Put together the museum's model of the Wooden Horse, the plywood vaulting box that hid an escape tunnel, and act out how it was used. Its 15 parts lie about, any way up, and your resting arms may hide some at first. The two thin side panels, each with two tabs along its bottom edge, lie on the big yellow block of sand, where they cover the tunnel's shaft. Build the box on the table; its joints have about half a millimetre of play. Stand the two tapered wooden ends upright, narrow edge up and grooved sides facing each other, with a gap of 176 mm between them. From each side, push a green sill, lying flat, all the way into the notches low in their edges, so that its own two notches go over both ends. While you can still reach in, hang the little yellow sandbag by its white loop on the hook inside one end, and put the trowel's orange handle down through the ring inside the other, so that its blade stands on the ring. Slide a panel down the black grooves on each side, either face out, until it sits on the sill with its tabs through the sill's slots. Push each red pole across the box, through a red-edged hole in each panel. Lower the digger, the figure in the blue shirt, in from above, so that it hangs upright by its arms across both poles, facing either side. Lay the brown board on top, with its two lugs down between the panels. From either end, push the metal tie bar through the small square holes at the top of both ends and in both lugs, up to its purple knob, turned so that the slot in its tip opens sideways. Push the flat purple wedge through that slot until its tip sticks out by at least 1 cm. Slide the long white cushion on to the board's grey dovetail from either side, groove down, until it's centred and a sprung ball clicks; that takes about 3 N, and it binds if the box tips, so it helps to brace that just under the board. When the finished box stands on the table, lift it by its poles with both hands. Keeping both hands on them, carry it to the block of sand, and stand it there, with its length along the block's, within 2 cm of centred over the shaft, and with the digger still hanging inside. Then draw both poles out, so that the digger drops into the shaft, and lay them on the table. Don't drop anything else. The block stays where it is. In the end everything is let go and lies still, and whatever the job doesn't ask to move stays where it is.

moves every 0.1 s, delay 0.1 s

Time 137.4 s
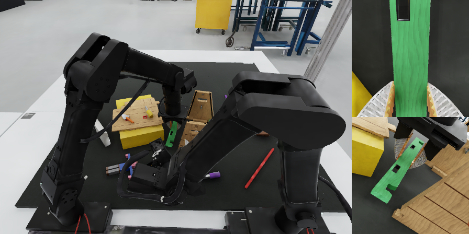C541 R500618347503526596587452510089 L500631384504599511598498480024

L496500499
L496499500
L498497501
L499495502
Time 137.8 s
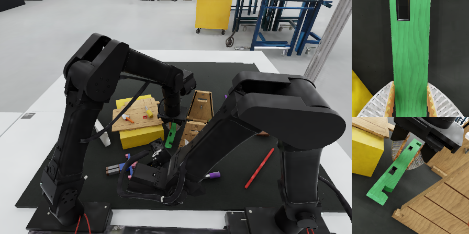C541 R500618347503526596587452510089 L499633383503599511598499481024

L500495501
L501495501
L501494501
L501494501
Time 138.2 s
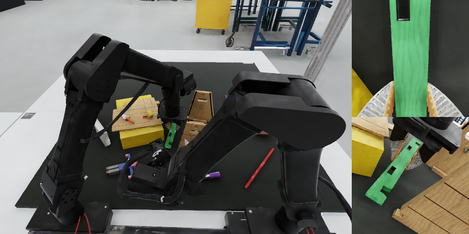C541 R500618347503526596587452510089 L499633384503599512598500481024

L501494501
L501494501
L501495501
L501495500
L501496500
hold
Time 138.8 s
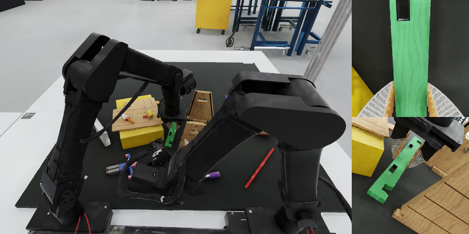C541 R500618347503526596587452511089 L499632384503599513598499481024

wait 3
L503503499
L506505499
L509507498
L510509498
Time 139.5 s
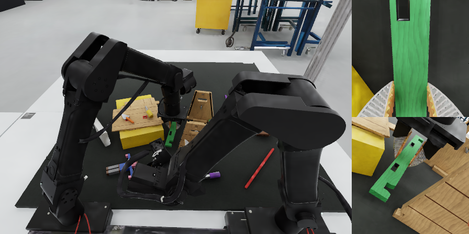C541 R500618347503527596587452511089 L500631384504599513598499481024

L510510499
L510511501
L510513502
L510514502
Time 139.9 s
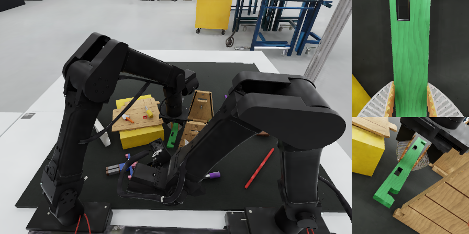C541 R500618347503527596587452511089 L501631382504599513598499481024

L510515502
L510516503500501501490
L508516504
L507516504
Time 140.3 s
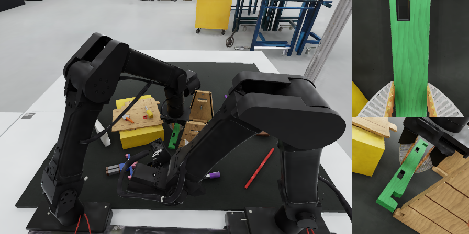C541 R500618347503527596587452511089 L503631382504599514598498481024

L505516504
L505516504
L505516503
L505516503
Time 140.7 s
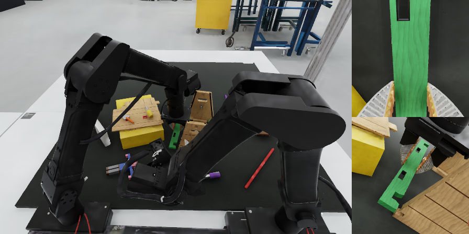C541 R500618347503527596587452511089 L503632382505599514598498481024

L503514502
L502507502
L501501502
L502498502
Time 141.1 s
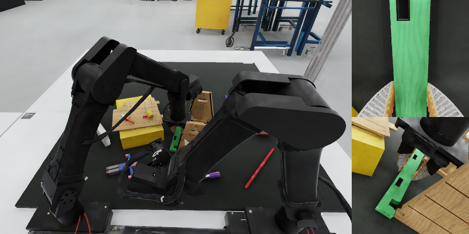C541 R500618347503527596587452511089 L504636382503599513598500480024

hold
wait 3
L501501499
L503502498
L505503498
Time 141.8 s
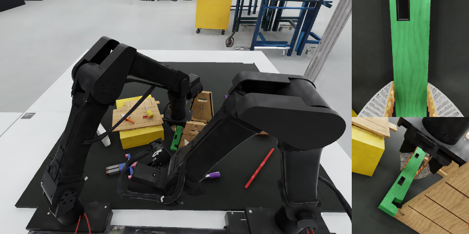C541 R500618347503527596587452511089 L505635383504599514598499480024

L507503498
L506503499
L504502499
L502502500
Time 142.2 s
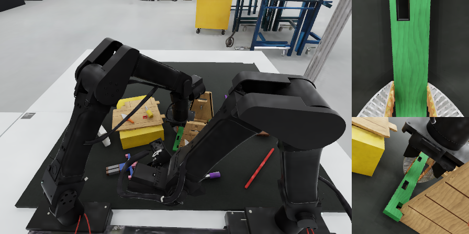C541 R500618347503527596587452511089 L507636382504599514598499480024

hold
hold
hold
hold
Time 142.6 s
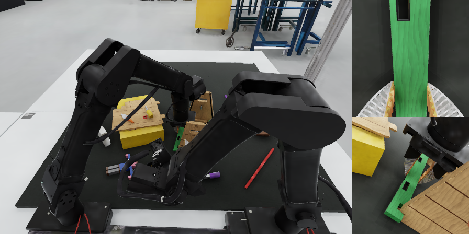C541 R500618347503527596587452511089 L507636382504599514598499480024

hold
L500500500499500501490
L501500500
hold
L499500497
L498500497
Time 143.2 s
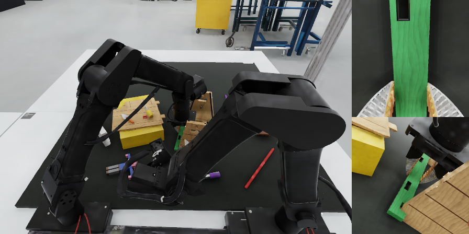C541 R500618347503527596587452511089 L508636383504599514598499480024

L498500497
L498500498
L498500498
L498500498
L498501498
L498501498
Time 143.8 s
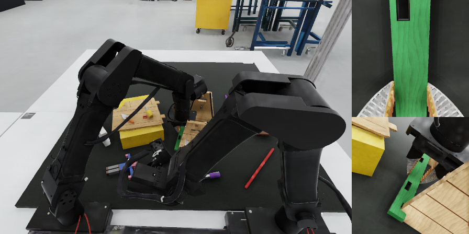C541 R500618347503527596587452511089 L508636383504599514598499480024

L498501498
hold
hold
hold
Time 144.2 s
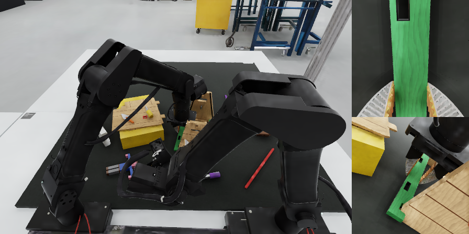C541 R500618347503527596587452511089 L508636382503599513598500480024

L501500499
L502501499
L504501498
L506500498
L508499499
L509500500
L509500500
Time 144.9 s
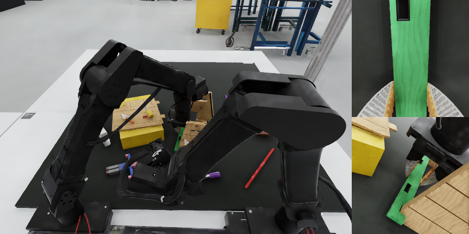C541 R500618347503527596587452511089 L508637382502599513598501480024

L508500501
L507500501
L506500500
L506500500
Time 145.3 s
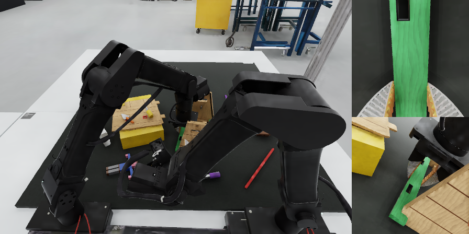C541 R500618347503527596587452511089 L509637382501599513598501480024

L506500500
L506500501
L505500501
L504500501
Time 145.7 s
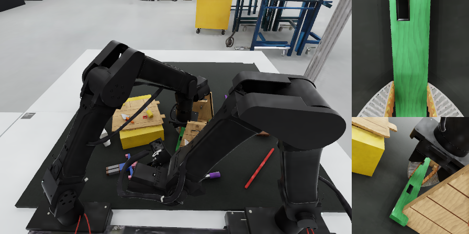C541 R500618347503527596587452511089 L509637382501599513598501481024

L503500501
L503500501
L503500501
L503499501
L503500501
L503500501
L502500500
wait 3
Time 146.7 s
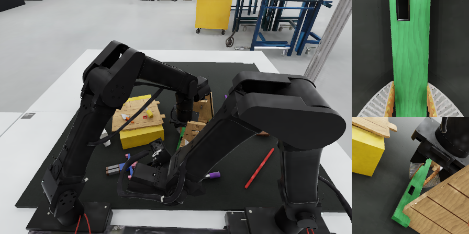C541 R500618347503527596587452511089 L510637382503599513598500480024

L498500501
L497500502
L497500502
R508493490498497499460 L497500502
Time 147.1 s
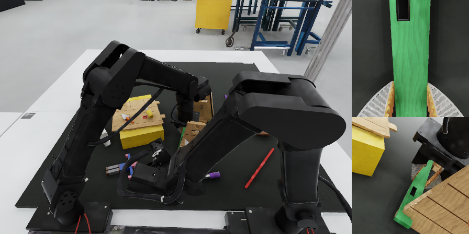C541 R500618347503527596587452511089 L511637381503599513598499480024

R516485480495494497460 L497500502
R518484478494493496460 L497500502
R522476467491489497460 L498500501
R530473460489486496460
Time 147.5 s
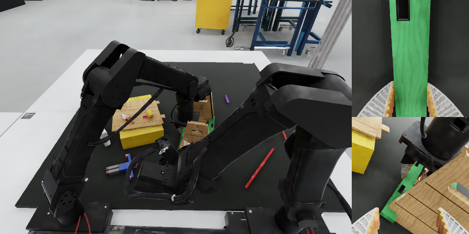C541 R505612344499529596586451516032 L511637381503599513598499480024

R536468454487485495477
R537465454486486496500
R533477464484491491500
R530485473483495488500
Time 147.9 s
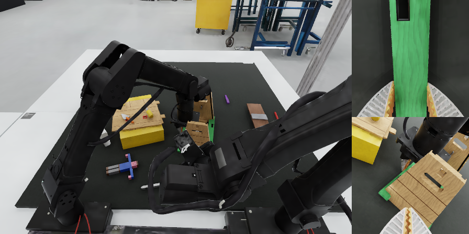C541 R514599331483539590583456535000 L511637381503599513598499480024

R523492487480500486500
R519498494478503485500
R518501498475504485500
R517502500474503485500
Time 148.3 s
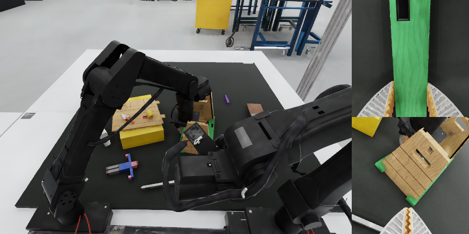C541 R521596327488556582578454543000 L511637381503599513598499480024

R516502499472498488500
R515501499471495491500
R514499500471491497500
R511498500471487501500
